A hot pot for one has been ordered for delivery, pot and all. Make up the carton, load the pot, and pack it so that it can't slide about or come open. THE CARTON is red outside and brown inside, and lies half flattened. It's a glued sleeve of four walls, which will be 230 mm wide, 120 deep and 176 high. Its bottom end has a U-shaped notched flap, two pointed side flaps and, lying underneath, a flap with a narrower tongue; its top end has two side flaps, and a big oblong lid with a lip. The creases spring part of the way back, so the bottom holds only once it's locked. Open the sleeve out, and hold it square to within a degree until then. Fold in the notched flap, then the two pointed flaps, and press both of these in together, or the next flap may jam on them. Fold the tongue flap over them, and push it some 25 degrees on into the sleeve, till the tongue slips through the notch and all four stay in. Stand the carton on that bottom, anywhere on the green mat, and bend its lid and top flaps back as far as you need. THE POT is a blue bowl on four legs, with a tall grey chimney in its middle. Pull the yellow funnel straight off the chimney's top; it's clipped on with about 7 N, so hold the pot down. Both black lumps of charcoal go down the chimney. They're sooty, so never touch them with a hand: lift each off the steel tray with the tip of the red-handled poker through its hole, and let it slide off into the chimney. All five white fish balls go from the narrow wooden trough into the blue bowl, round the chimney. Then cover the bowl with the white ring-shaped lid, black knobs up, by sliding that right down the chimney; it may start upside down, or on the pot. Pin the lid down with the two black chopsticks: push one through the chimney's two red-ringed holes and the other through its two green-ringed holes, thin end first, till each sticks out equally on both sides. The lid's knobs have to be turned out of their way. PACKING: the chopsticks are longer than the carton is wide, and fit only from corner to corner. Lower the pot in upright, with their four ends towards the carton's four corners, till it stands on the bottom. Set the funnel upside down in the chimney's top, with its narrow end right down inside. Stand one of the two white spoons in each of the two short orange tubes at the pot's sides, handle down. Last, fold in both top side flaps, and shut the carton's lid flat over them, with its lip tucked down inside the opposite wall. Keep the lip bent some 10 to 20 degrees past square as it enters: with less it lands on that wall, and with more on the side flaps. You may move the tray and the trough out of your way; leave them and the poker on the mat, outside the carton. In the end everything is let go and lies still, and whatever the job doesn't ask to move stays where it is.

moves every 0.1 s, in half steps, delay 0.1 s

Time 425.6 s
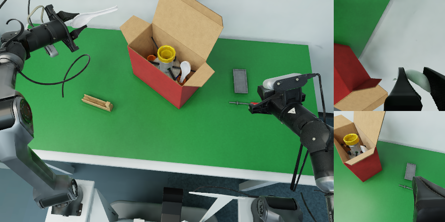C568 R567657327478558579597500526000 L436663390553541574457438566034

L567474483521544522490
L565478480521544522490
L561480479522542525490
L558486478522542525490
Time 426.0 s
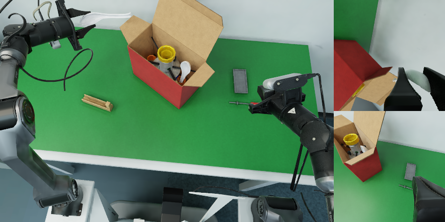C568 R567657327478558579597500526000 L445659387565540565480427565034

L553488479522540527490
L551488480522540527490
L546488483524538527490
L543490485526536528490
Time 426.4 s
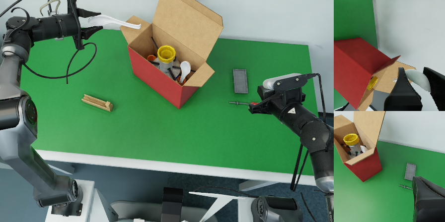C568 R567657327478558579597500526000 L453656383572542555504418557034

L541490486528534528490
L540492488528534528490
L539492492530532529490
L537492493530530529490
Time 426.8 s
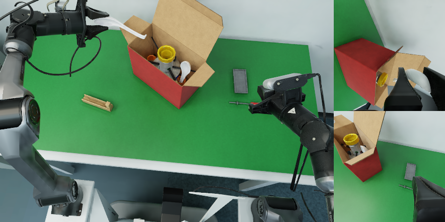C568 R567657327478558579597500526000 L459654381574546548526413543034

L535490495532530529490
L534488497531528531490
L536484497534528530490
L536480495534528530490
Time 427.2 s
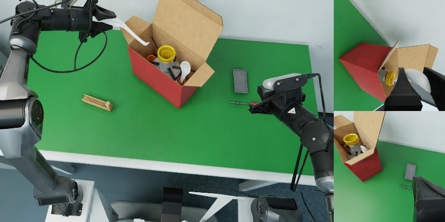C568 R567657327478558579597500526000 L463652380574551544546414523034

L536476495534528530490
L536472495535526530490
L536472495536526528490
L537472493536526528490
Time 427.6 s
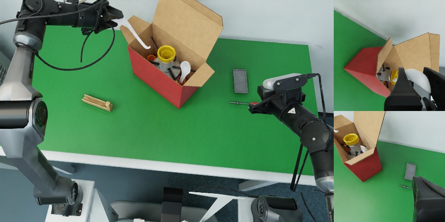C568 R567657327478558579597500526000 L469649379572555542561421501034

L536470495538524529490
L535468495538524529490
L532470498536522526490
L527474501533518523490
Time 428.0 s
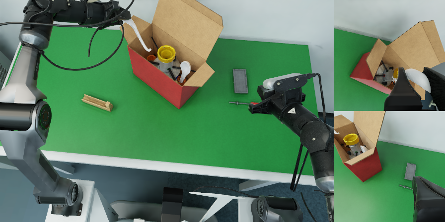C568 R567657327478558579597500526000 L474646377569559542571433479034

L524478504530514518490
L517480505522510512490
L517482507522510512490
L517482505522510512490
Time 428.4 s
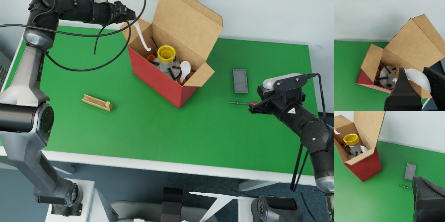C568 R567657327478558579597500526000 L477644376567561543575443465034

L520482503523512514490
L519482505523510514490
L513482506518506509490
L509484506514502504490
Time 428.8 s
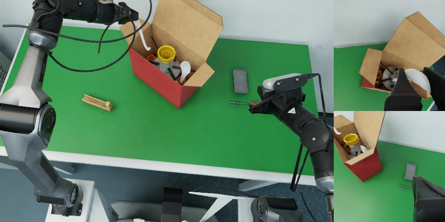C568 R567657327478558579597500526000 L479644376565562544576452456034

L506486508510500501490
L507488506508500500490
L507490506506500500490
L505490505
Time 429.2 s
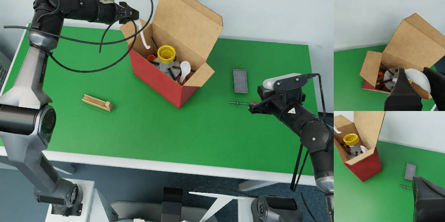C568 R567657327478558579597500526000 L479643376564562546576454455034

L505490505
L505490505
L505490505
L505490505
L505490503
L505492503
L503494503
L502494501
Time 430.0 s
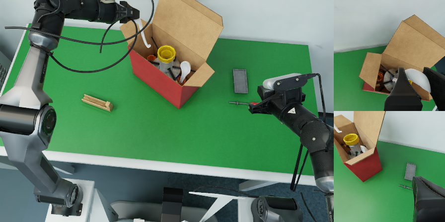C568 R567657327478558579597500526000 L480642377564561547577455454034

L502496501
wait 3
L511496499512508509490
L521496499522516518490
L527500499528520526490
L527504499531522531490
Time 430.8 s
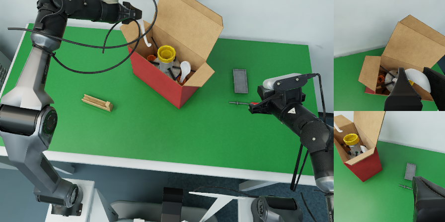C568 R567657327478558579597500526000 L482642377563561548576463447034

L527530509519516528490
L525554517508510525490
L521570524495504519490
L516578527490502516490
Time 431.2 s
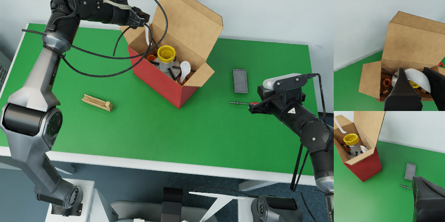C568 R567657327478558579597500526000 L487646377559565549575480436034

L510568523489500511490
L508558517488498507490
L509548513488498505490
L508540508491498504490
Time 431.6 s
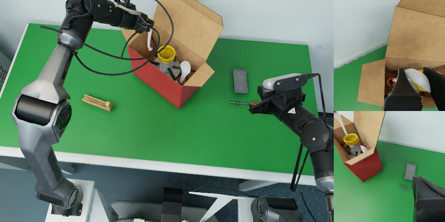C568 R567657327478558579597500526000 L488654380555570546575483436034

L506536508491498504490
L505532505491498504490
L503530505493498504490
L503530503493500504490
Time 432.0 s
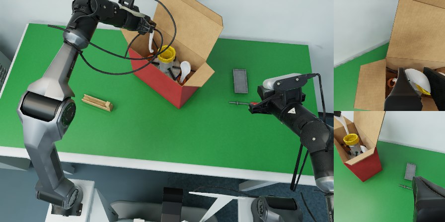C568 R567657327478558579597500526000 L490659382553572544576482437034

L501526502493500504490
L501526502493500502490
L501524502491498502490
L502522501493498502490
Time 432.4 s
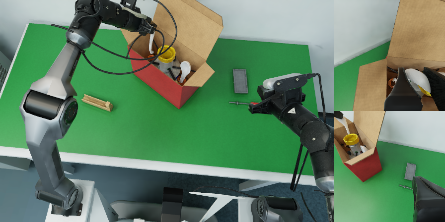C568 R567657327478558579597500526000 L490661383552573543576483437034

L501518498493498502490
L501516498493500502490
L498514499494500500490
L499514498
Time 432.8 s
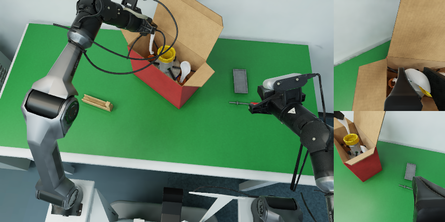C568 R567657327478558579597500526000 L490662383552574543576483437034

L499516498
L498516499
L498514499
L498514499
L499514498
L499514498
L499514498
L499514498
L499514498
L498514499
L498514499
L499512498
L498510499
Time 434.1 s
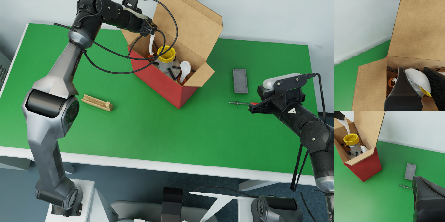C568 R567657327478558579597500526000 L490662383552574542576483437034

L498510499
L498508499
L498510499
L498510499
L498508499
L498508499
L498508499
L501510498
L501512496494498500490
L503514497491498502490
L505514495491498502490
L503522495493498502490
